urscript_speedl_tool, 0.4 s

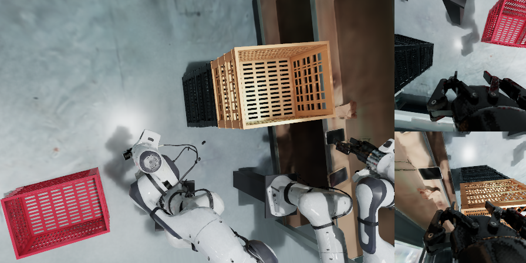R 959 991 -73, -3 94 35, -100 -2 -4, 88. L 124 1235 -99, -1 100 6, -93 1 -37, 79. Camera 1901, 30 95 -3, 95 -30 0

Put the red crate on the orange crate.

speedl(in_tool([0.000, 0.000, 0.000, 0.00, 0.00, 0.00]), a=5) # right
rq_move(0) # right
speedl(in_tool([0.002, 0.124, 0.079, -0.03, -0.01, -0.40]), a=5) # left
rq_move(24) # left
